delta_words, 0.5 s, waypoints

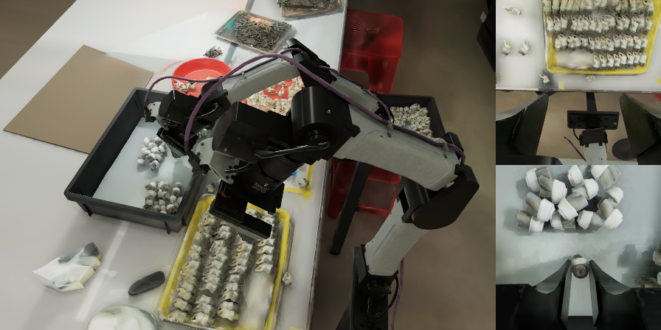R -216 860 764, -64 75 19, 25 -3 97, 20. L -1 587 375, -46 88 9, 20 1 98, 87. Camera 908, -1 77 64, 100 1 0

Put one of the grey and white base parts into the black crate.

R left 4 down 6 away 4 tipnear 1 ccw 1 close 20
